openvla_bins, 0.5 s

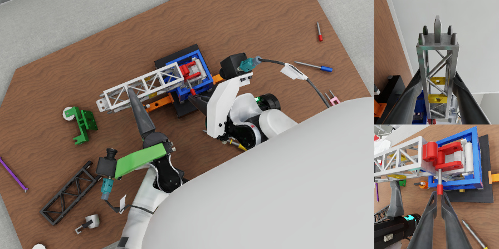R 16 -45 720, -61 -36 70, 79 -26 55, 6. L -88 -38 709, -41 -90 15, 6 -19 -98, 32. Camera 817, 0 -17 -99

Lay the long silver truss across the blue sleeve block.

126 123 129 128 128 128 26 128 128 128 128 128 128 188
